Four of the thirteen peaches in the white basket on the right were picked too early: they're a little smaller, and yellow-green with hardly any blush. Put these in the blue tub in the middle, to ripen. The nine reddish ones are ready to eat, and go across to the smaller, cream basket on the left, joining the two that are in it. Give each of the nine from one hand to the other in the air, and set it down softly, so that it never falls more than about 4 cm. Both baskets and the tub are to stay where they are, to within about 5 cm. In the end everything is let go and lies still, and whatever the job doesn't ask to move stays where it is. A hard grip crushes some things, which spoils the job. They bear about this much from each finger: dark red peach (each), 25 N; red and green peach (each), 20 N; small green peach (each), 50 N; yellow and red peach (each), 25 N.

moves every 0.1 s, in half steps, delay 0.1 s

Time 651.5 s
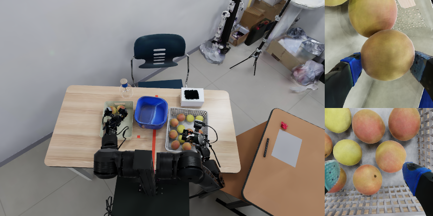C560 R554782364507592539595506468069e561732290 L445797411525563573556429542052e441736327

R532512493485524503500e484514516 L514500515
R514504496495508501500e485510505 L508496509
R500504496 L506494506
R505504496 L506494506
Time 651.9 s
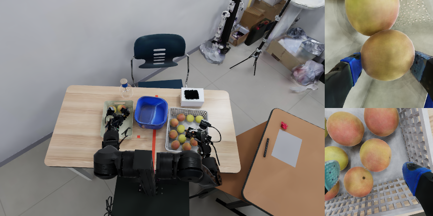C560 R558783363509594533591506459069e559733292 L446798413525564573556429542052e442734331

R505504496 L506494506
R503504495 L506492506
R502504497 L504494505
L503498502
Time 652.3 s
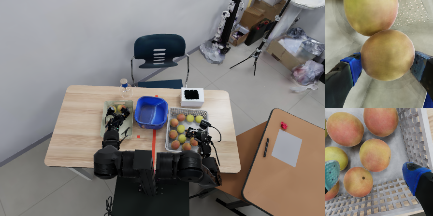C560 R558783363509594533591506459069e559733292 L446797413526563573557429542052e442734331

hold
hold
hold
hold
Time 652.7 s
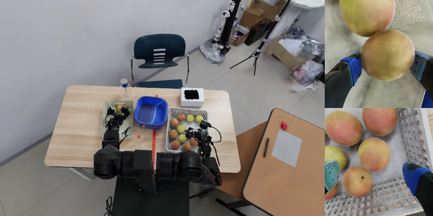C560 R558783363509594532591506458069e559734292 L446797413526563574557428541052e442734332

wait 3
R497518501502490492500 L500498500500500500514
R496538502506478485500 L498498499500500500510
R494570499503484490500 L483482485498500499505
R497594494 L468468475
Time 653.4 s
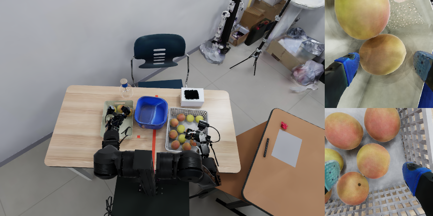C560 R558790364512592537595501467069e557735292 L447794414527562574557428540062e441735328

R499578495497500501494 L445444452501504510518
R500550500498500499494 L426430432500508521518
R501520505501500498489e484508507 L436414419503524550510
R497506501500500500489e488506500 L453414410505536575500
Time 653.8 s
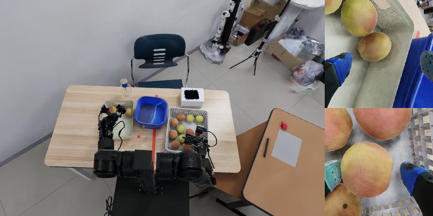C560 R558802363512593535595499468060e554737293 L437778405523564573570437533080e434739314

R499500502502500501489 L474418413506546585500
R502498501500500500490 L482430416504546585500
R502472501500500500492 L485448434502536568500
R502446501500500500493 L488462449500526551500
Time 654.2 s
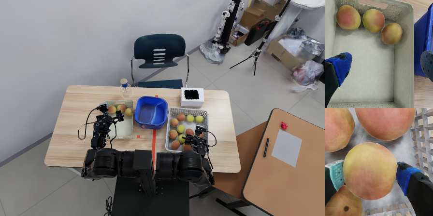C560 R557801362511593534595501467052e554737293 L434762391509567574598483504080e422736301

R502402508505498499494 L490484469497512529500
R499374506508496498494 L496496486498504511500
R467382518523470497504 L498504492
R435404525533446496500 L497504494
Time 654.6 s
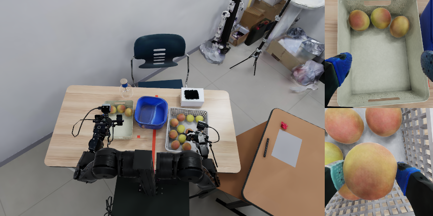C560 R555780364510591541597500475051e558734290 L433760388505568573600494499080e417733298

R431444515527446497500 L497502494
R445468514523456497500e503494483 L496502495
R471488506512478500500e496500491
R491494504506494501500
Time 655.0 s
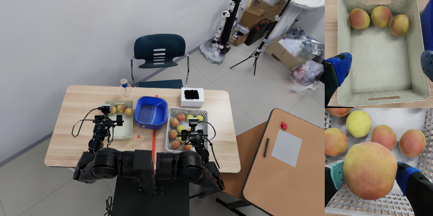C560 R544773366497584554600501505051e561731286 L433760387504569573600495499080e417733297

R498496503
R498496503
R498496503
R498496503
R498496503
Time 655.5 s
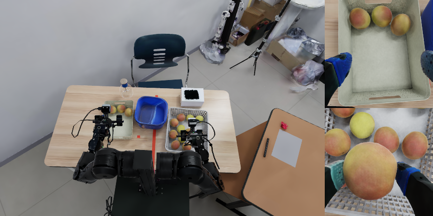C560 R544773367497583555600501505051e561731286 L433760387504569573600495499080e417733297

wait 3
R475498507510482499500 L527500490496510486494
R454498512518462497500 L553500480493520475494
R422500515528440495500 L589498466490530457500
R407500520538426494500 L615498458486538445500
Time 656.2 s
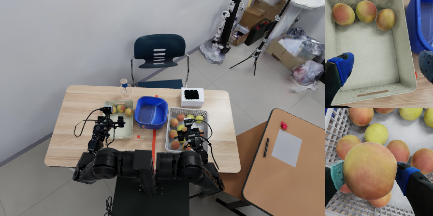C560 R534771370482574565595497530051e561731287 L443760383525570567597479486074e418733296

R398504520541420494500 L627496453484544440500
R399504522542418492500 L629494453485544438500
R397500526542418492500 L631502463486538441500
R399500527542420492500 L637506471487536444500
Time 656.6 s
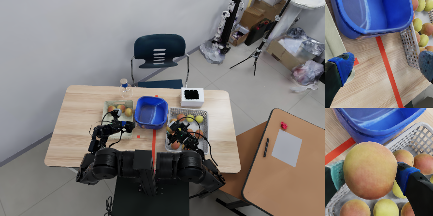C560 R511771374444555562560475576051e562731294 L468760373569556545572440464074e422736297

R393494521540424495500 L619518495492524463500
R383486515537428496500 L600526519497510482500
R404476502522460499508 L571518525501504491494
R431468492507490500500 L551506520501502494494
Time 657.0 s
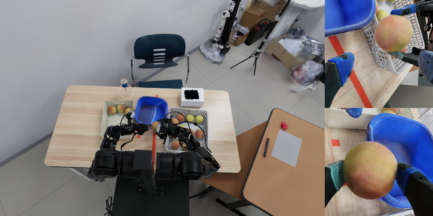C560 R490768377421545542520453586051e559733307 L488766372582546533557428461072e430740302

R465480489 L524500514502500497489
R483490493e503496506 L513496505502502497489
Re508494507 L504496505501500498489
R503502502 L505496503501500498489
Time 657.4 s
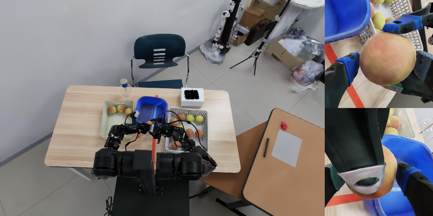C560 R485766374421545541519454587052e557734308 L490766374582546533556428460057e433741304

R504500505 L505496503502500497490
R504500505 L504496505503500499493
R504500505 L504496505501500498494
R502500504 L503496502501500498495
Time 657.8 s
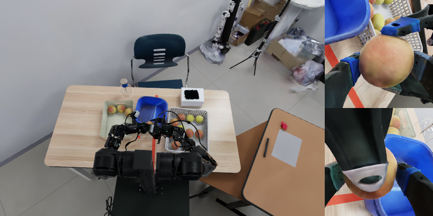C560 R485766374421545542520453586052e557734309 L490766374583545533556428460052e433741304

L502498501501500498495
L502500501500500500505
R502502501500500500523
R503502499500500500523
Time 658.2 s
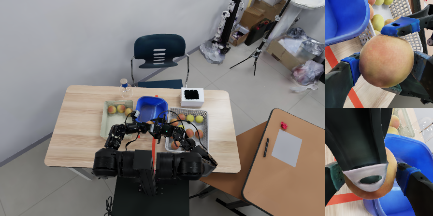C560 R485765375421544543520453586060e558733309 L490766374583545534556428459052e433741305

R523502497498498499513 L476500502
R540502495e533476499 L450498503502500501500
R571512497494504490500e547466495 L412500528516510528500
R591522495491506483500 L388504549530520552500
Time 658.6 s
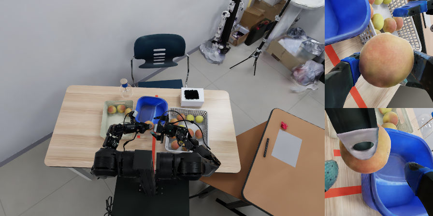C560 R493766375422547543520454587073e562730308 L484766374582548531557432455052e430739307

R604530496486510476495 L382498568540526567500
R609534496482512471495 L385492574544528572500
R609538492480512467500 L391502576545528575500
R611538493480512467500e534456501 L391510576544528572500
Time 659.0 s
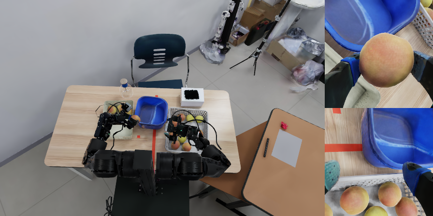C560 R514772375436565542519460590069e570723306 L462768388558573535567482428052e422733316

R612540494481514468500e529458505 L414550561533522554500e479466536
R618540497481514466500 L431586550522512538500e491476532
R609536496480512470500 L452614527508506523500
R601534497482512471500 L473614519500500507500
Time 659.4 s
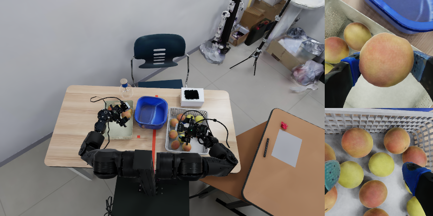C560 R536779373456582537520469593069e575716306 L447784398539581544559515421052e422729323

R583530497486510476500 L498590511
R562522497489508482500e507480516 L501568510
R534512497492504491500e507478516 L500538516
R517504498496500495500 L500524512
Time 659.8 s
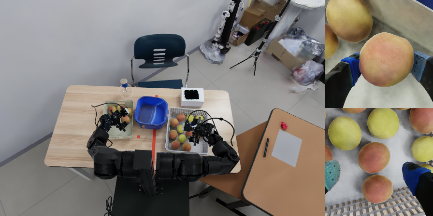C560 R549784373468589532522474594069e576714308 L446800398540582542558513420052e428729330

L502508513
R502504497 L502500513
R502502497 L500496512
Re504490505 L500496507
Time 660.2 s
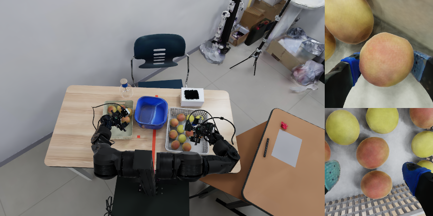C560 R549784373469589532522474594069e576712309 L446801400540581543559513420052e432728334

Re504490505 L500498504
L498498503
L498498503
hold
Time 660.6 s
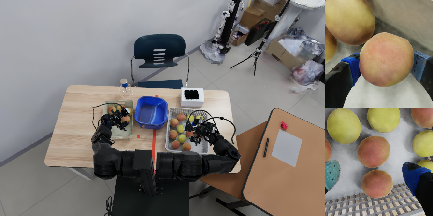C560 R549784373469590532521474594069e577712309 L447801400540581543559513420052e432728334

hold
hold
hold
hold
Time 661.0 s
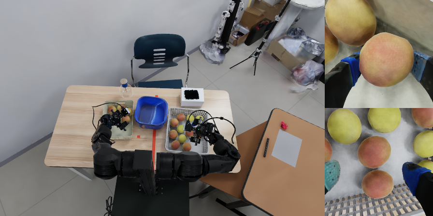C560 R549784373469590532521474594069e576712310 L446801401540581543559514420052e432728334

R500526507 L500498500500500500514
R498550515 L500496500500500500510
R492574518 L502476497500500500505
R491582523 L501460491
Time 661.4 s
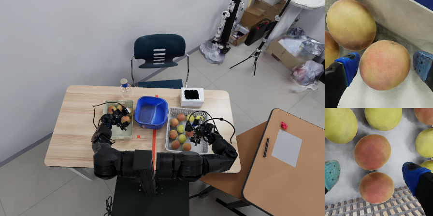C560 R549792375468589532521474594069e573716313 L448798402540580544558515420062e430728332

R497566517498502499494 L497428482
R499544509499502497494 L494408474497498501500
R499520506501500498489 L483392469502474492518e424482432
R495508501500498500489 L468396463504450486518e423476421
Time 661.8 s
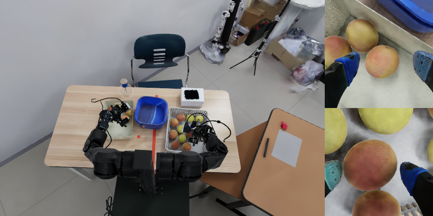C560 R550802378470590532522474594060e567721318 L449778401540577550567513427070e421729322

R495502501500498500489e501494510 L448428447501438487510
R495502501500498500490e502492508 L443448446502428480500
R497478494500500500491 L447468444500428479500
R498454487500500500492 L454476448500432479500
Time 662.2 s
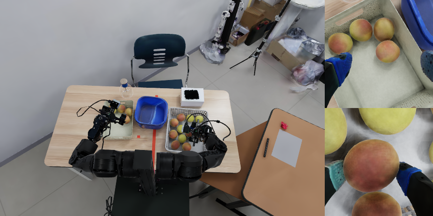C560 R549801378470590532522473594053e569719317 L438763394518570569596503471079e412727308

R499418478501498503494 L468486456498448483500
R497396470501498503504 L479490465498462487500
R470394476506494510500 L491498479497482494500
R443402483509490517500 L504504489
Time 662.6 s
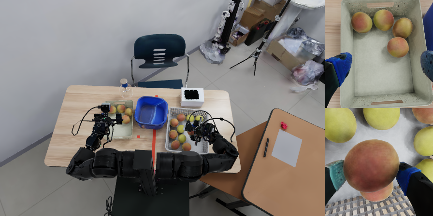C560 R549781374468588534522472593053e576711311 L432760389503568573600495501079e411727301

R433436491509490517500 L504506493
R439466497509492517500 L503504495
R467490497504496509500 L503504495
R484498495 L503504495
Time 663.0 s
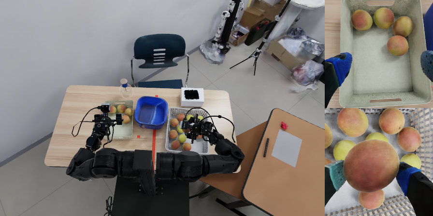C560 R539773373458583537520468593053e579707308 L432760388503569572600495501079e411727300

R492500498 L504500498
R492500498 L503500499
R495500497
R495500497
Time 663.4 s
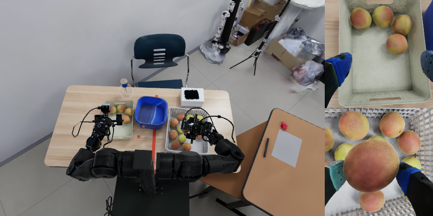C560 R538772373458583537520468593053e579707308 L432761388503569572600495501079e411727300

R497502498
hold
hold
hold
